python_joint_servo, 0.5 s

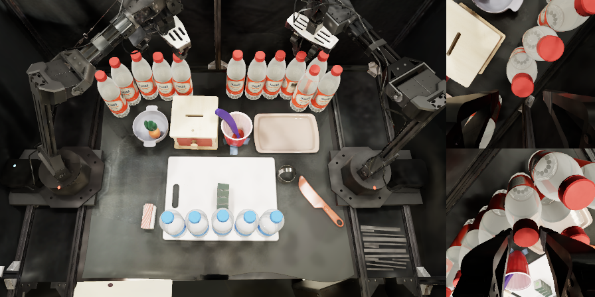R joints -60 6 -5 1 88 73, 332 -262 220, 0 0 -100, -66 -75 0, 30. L joints 42 24 -37 1 102 -174, 324 116 250, 0 0 -100, 82 58 0, 51. Camera -291 -10 1020, 37 -1 -93, 0 -100 1
right.servo_j([-1.047, 0.111, -0.085, 0.016, 1.543, 1.267])
right.gripper.move(0.030)
left.servo_j([0.731, 0.415, -0.646, 0.010, 1.787, -3.034])
left.gripper.move(0.051)

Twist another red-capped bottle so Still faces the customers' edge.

right.servo_j([-1.042, 0.128, -0.136, 0.012, 1.580, 1.064])
right.gripper.move(0.019)
